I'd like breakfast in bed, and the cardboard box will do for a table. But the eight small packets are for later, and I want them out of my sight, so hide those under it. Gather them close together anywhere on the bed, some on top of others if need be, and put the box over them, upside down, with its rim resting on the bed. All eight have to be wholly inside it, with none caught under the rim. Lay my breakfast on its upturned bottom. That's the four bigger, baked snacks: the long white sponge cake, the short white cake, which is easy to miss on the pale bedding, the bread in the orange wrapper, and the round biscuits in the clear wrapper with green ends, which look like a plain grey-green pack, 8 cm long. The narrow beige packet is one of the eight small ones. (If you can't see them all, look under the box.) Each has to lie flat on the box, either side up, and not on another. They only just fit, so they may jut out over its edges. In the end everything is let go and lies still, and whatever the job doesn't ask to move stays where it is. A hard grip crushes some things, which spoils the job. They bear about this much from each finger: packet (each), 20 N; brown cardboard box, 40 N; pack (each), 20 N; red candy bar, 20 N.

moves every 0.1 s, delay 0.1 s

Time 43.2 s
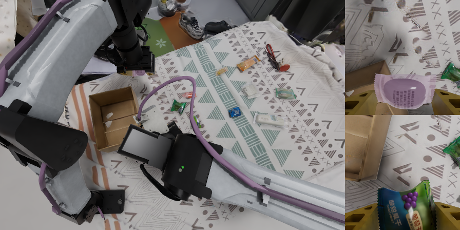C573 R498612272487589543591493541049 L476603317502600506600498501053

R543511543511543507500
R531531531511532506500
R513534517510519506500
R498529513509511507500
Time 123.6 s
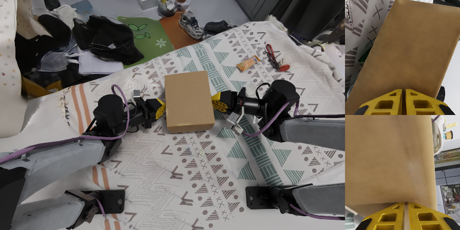C573 R535613298404515524492404525004 L497617296581533549509411544004

R499504497 L503495500
R499504497 L503494500
R499505497 L503495500
R499504497 L503495500
R499504497 L503495500
R499508496 L503495500
R499511496 L503495501
R499514495 L503496501
R499516494 L503496502
R499517494 L503499502
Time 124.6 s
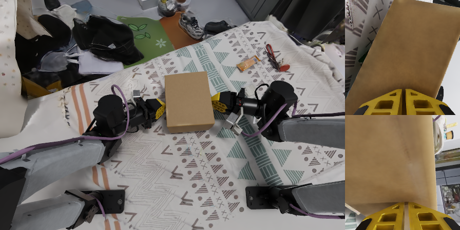C573 R535615298404515524492404525004 L497618296580533550509411544004

R499517495 L503502502503501499500
R499515496 L503503502503501499500
R498513496 L503502501504501498500
R498510496 L503499501504501498500
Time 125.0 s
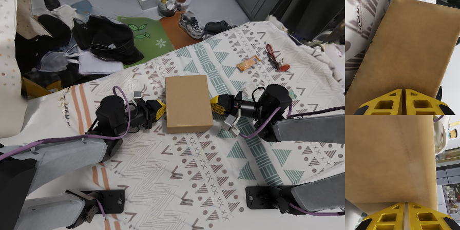C573 R535619298404515524491404527004 L497621296580534549510411545004

R499509496 L503498501504501498500
R499507496 L503497501504501498500
R499506495 L503496501504501498500
R499505495 L503495501503501498500
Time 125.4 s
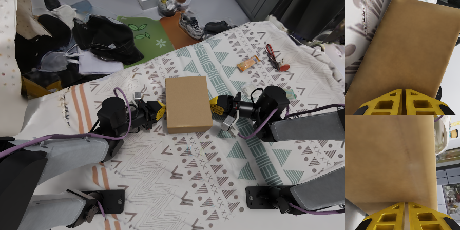C573 R535621298404515524491404526004 L497622296580533550509411544004

R498504495 L503495501503501499500
R498504495 L503495501
R498504495 L503495501
R498504495 L503495501
R498504495 L503495501
R498504495 L503495501
R498504495 L503495501
R498504495 L503495501
R498504495 L503495501
R498504495 L503495501
R498504495 L503495501
R498504495 L503495501
R499506495 L503497501
R499508495 L504499501
R502508495 L502500501
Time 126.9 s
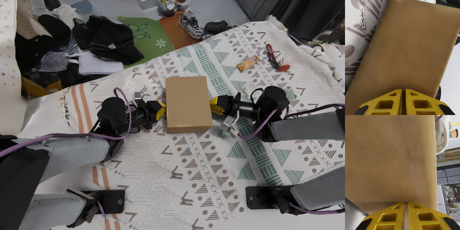C573 R536621298404515524492404526004 L497622296580533550509411544004

R505507495 L499500500
R509504495 L494498499
R514502495 L489497499
R521496496 L480492499
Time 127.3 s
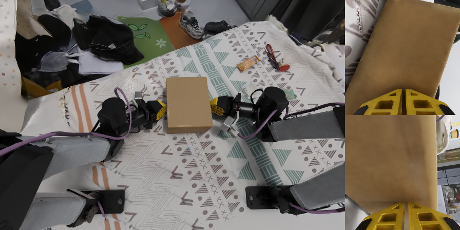C573 R536622297404515523491404525004 L498622295582531548510410542004

R527490498 L472487502
R525480501 L465483504498492502500
R521476504498503500500 L461487505494488504500
R524478509488510499510 L456494500489483506500
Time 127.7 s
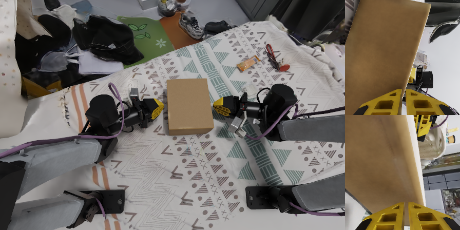C573 R540617295403514519491403524004 L494611295585525547507407536004

R532482516478518498510 L451498497485479508500
R541488522464528497517 L446501492483475509500
R543497525453536496511 L443504491481472510500
R542508523444540496515 L440509488480470510500
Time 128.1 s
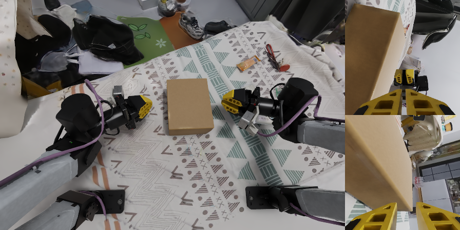C573 R547609299407520531495410543024 L484600292578527556505407537004

R542515521440542496510 L438514485478469509500
R545519520438545496515 L442517485479472508500
R547520517438546495510 L446519487480476506500
R548519514439549493515 L459523493482481505500
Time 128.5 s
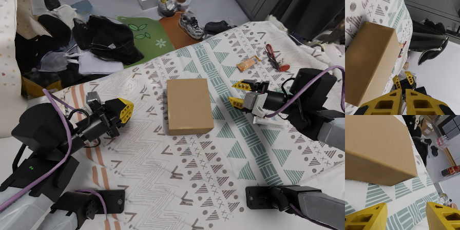C573 R554609305421543544513442580043 L471595287566534567501410544004

R550519510439550491510 L470523497485485505500
R551519507441553488516 L480518500490489504500
R552522503441555486512 L481512503493489504500
R553527499443555482518 L481509505495489504500
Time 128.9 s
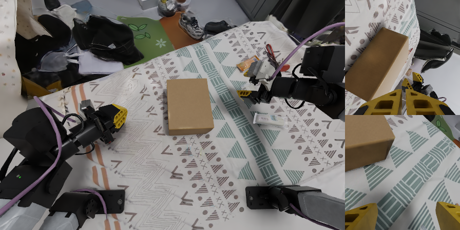C573 R564609313446571545547482586063 L468599285563540566500415552004

R555526495446555479512 L481508505495489504500
R557522494454552476507 L483506505496490504500
R559518492459550474500 L487504504498493503500
R555517489469541477500 L492503503499495502500
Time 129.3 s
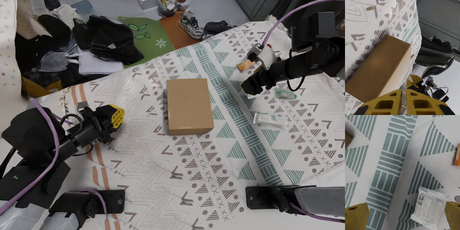C573 R574613318477594526580503560076 L465601286557544569498416555004

R551517489476532481500 L496502502
R540513485483522486500
R531507487489515490500
R525502490494510493500
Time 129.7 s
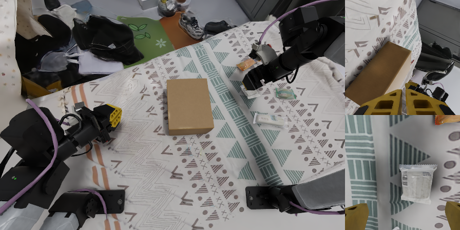C573 R581618317494599512591501542076 L463601286554545571498417555004

R522499493496508495500
R520499494496507496500 L502499500
R520499495497506496500
R517499496497505497500
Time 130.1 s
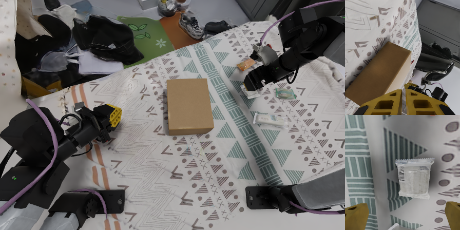C573 R583618316496599510592500539076 L463601286554545571498417555004

R511499498498503498500
R505500499
hold
R500502500
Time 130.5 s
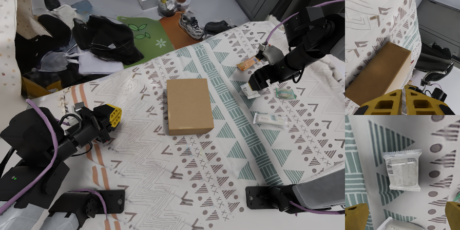C573 R587617316499600509593498536076 L463601286554545571497417555004

R499502500
hold
hold
hold
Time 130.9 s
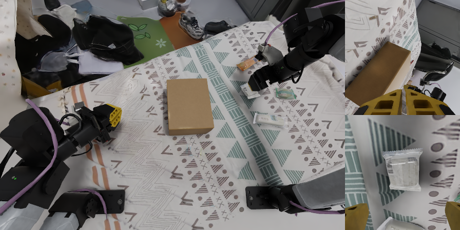C573 R587618316499600509593498536076 L463601287554545571497416555004

hold
R499510503501499500500
R498520505
R497538506501498500500
R497551506501497499500
R497550504501497499500
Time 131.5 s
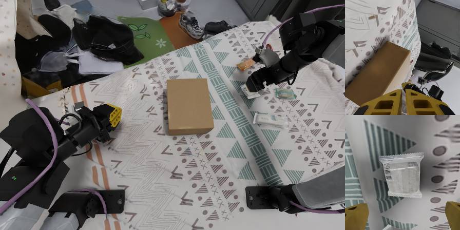C573 R587626316499600508593498536076 L463601286554545571497416555004

R497540506503497500500
R498521507504498500495
R498509507504498500495
R498503504503497500495
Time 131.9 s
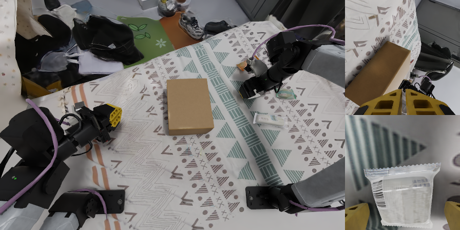C573 R586635317499600509593498536071 L463601286555545571497416555004

R498504501501498500495
R498504499500497499495
R498504497500497499495
R499504497500498499495
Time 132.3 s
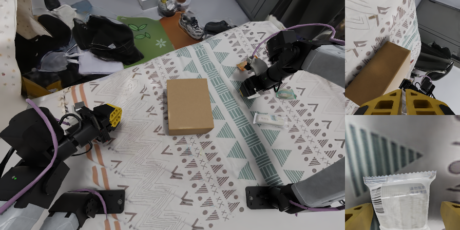C573 R586635318499599510593498537065 L463601286555545571497416555004

R499503497499499500495
R499500499500499500495
R499499501500499500495
R499499501500500500495
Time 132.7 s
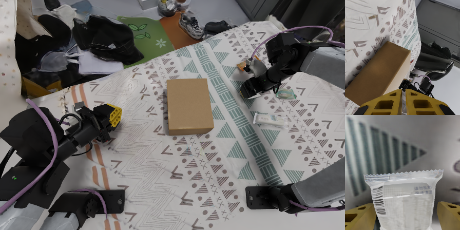C573 R586636317499600510593498538058 L463601286555545571497416555004

R499499500500500500495
R499499500500500500495
R499499500500500500495
R499499500500500500495
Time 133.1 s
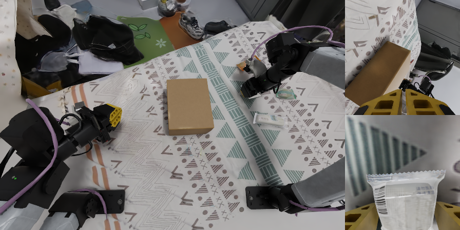C573 R586636317499600510593498538053 L463601286555545571497416555004

R499499501500500500495
R500499501500500500495
R500499501501500500508
hold
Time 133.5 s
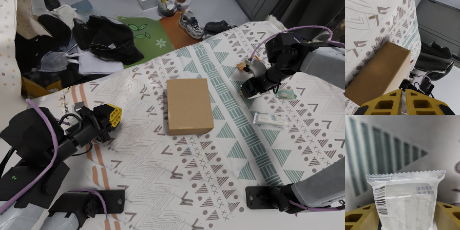C573 R586636317499600510592498538052 L463601286555545571497416555004

R500486501
R500473501
R496448501501502500500
R492428501502503500500
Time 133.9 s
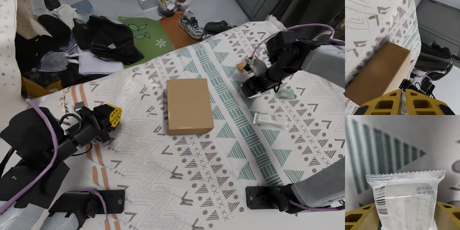C573 R586632318499600509592497538052 L463601286555545571497416555004

R471425496502507501500
R452429489502511502500
R433451481500515503500
R424469479499518503500
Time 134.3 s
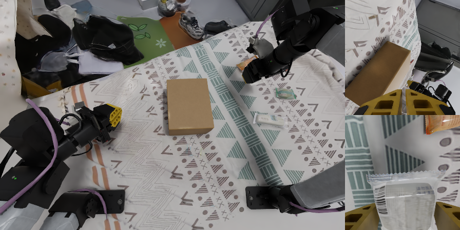C573 R572612321498599515594497535052 L463601286555545571497416555004

R424480481499522503500
R426484487501524503500
R430490492500524502500
R434495493499523501500
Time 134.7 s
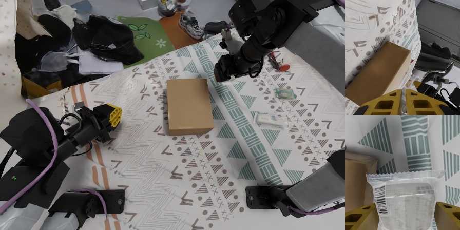C573 R543605315496599516597500523052 L463601286555545571497416555004

R450500494499520500500
R466505494499516499500
R489505495498513498500
R502503499499510498500
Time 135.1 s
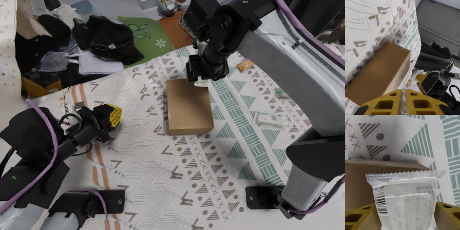C573 R525606313497599516599502512052 L463601286555545571497416555004

R508500502500507499500
R507499503500505499500
R507499503500504499500
R506499503501504499500
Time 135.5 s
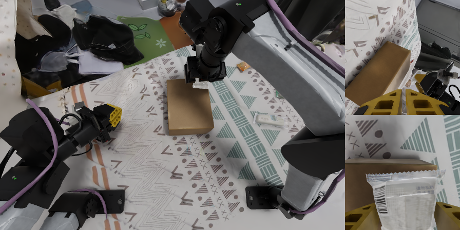C573 R526606313498599516600501508052 L463601286555545571497416555004

R505500504501503499500
R505500503
R503500502
hold
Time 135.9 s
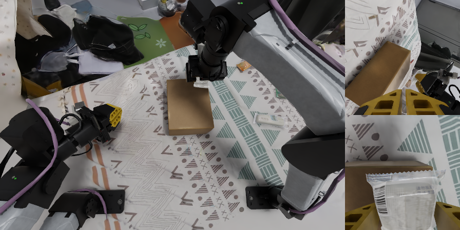C573 R527606314499599517600500506052 L463601286555545571497416555004

hold
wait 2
R499502500498500499500
R499504500496500498500
R499510499496500498500
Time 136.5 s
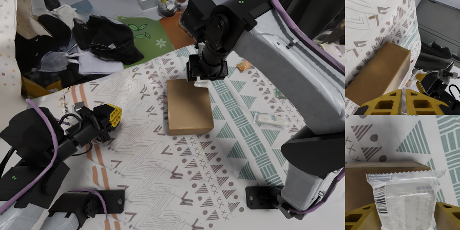C573 R527605314499599516600500506052 L463601286555545571497416555004

R501516497495500497500
R502521496495500497500
R501525497494500497500
R501527497495500497500
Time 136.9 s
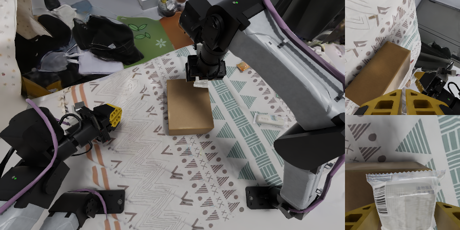C573 R527609314502599513600498506052 L463601286555545571497416555004

R500526498496500498500
R500518498
R499510500
R498505501500500501514
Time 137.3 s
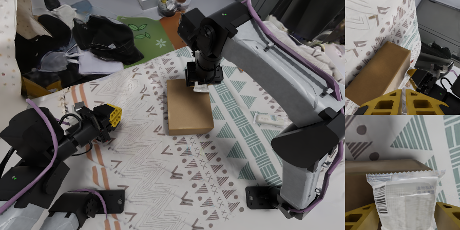C573 R528614313504599510600496506052 L463601286555545571497416555004

R499504500500500501510
R500502499499500500505
R500500498
R500490499
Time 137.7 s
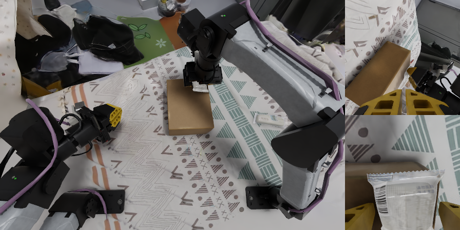C573 R527614314503599510600496506063 L463601286555545571497416555004

R500482499500500501500
R510476495500503501500
R521475489498506500500
R535481483497513500500
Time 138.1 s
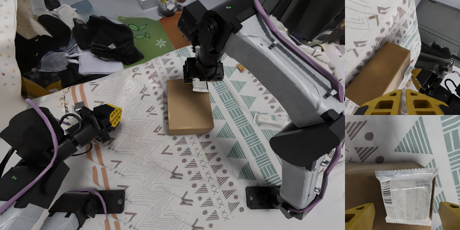C573 R528611314503599511600496504063 L463601286555545571497416555004

R544481479498519502500
R550484476500527504500
R549488480503532506500
R552495479504542507500
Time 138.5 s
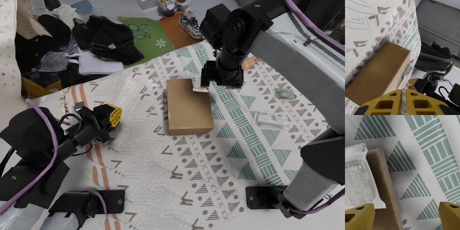C573 R546609306507600504598493480063 L463601286555545571497416555004

R556500479503549508500
R561502477503557508500
R563502477504562508500
R563503476504564507505
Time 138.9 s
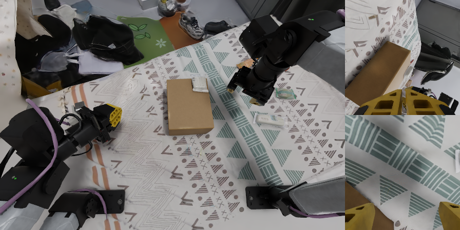C573 R571612296505600500567496426064 L463601286555545571497416555004

R562504475503565506505
R559505476503562505500
R558507476502559504500
R544508480502545503500
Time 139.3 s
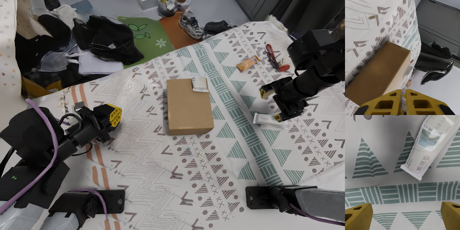C573 R591614289503600497516497401067 L463601286555545571497416555004

R532509485503531503500
R514505493503516502500
R503501497503507502500
R498497501503503502500
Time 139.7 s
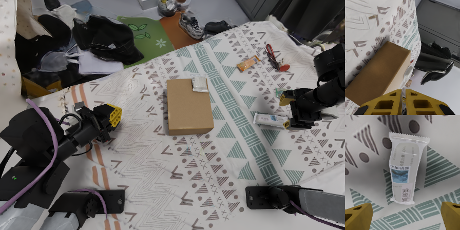C573 R600618286501600497490497401067 L463601286555545571497416555004

R497496499502501502500
R497496497
R497496497
R498497497
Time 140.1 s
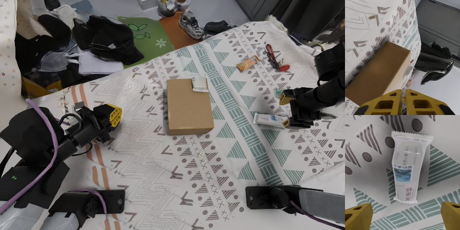C573 R599617286500600499489499401067 L463601286555545571497416555004

R499498497
R499500497
R499500498
hold
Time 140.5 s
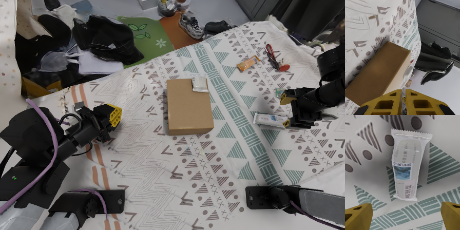C573 R599617286499600499489499401067 L463601286555545571497416555004

hold
hold
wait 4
R501511500501502500500
R501522499501504500500
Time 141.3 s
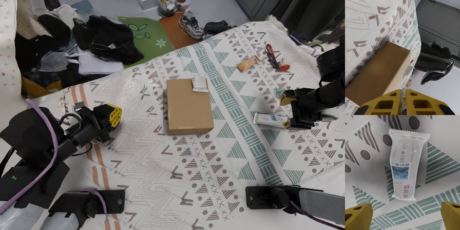C573 R599617285499600499488499401067 L463601286555545571497416555004

R502539499501506500500
R503548503502507499500
R503545508503505499500
R504540512504503499500
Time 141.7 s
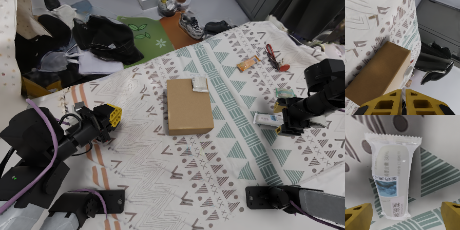C573 R599631281499600496483496402067 L463601286555545571497416555004

R504526514504502499495
R504514512504501499495
R503508508502501499495
R503507504501501500495
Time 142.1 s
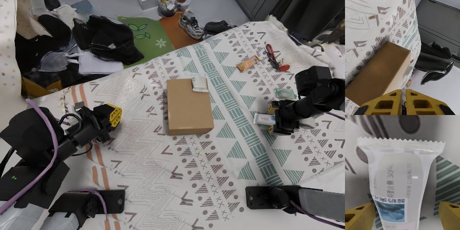C573 R599634284500600500483500402062 L463601286555545571497416555004

R503507502500501500495
R502507501499501500495
R501506501499500500495
R501504501499500500495
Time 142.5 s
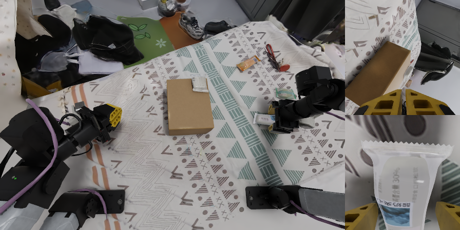C573 R600635284500600500482500402055 L463601286555545571497416555004

R500501500500500500495
R500500500500500500495
R500500500500500500495
R500500500500500500495
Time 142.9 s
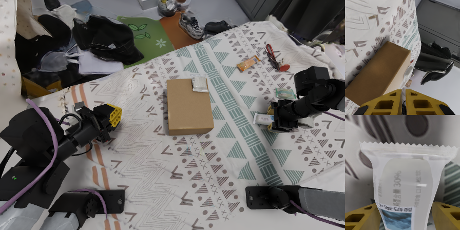C573 R600636285500600500482500402048 L463601286555545571497416555004

R500500499500500500495
R500500499500500500495
R500500500500500500495
R500500499500500500495
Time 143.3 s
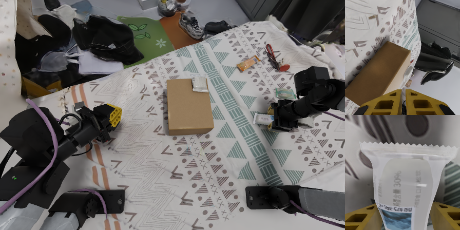C573 R600636285500600500482500402045 L463601286555545571497416555004

R500488500500500500508
R499476499
R484460499500489500500
R470446501501478500500
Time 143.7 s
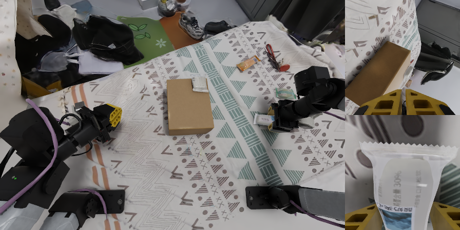C573 R599633284499600498482498402045 L463601286555545571497416555004

R449447501502460500500
R435455496501447500500
R430466491498439499500
R431471491498437499500
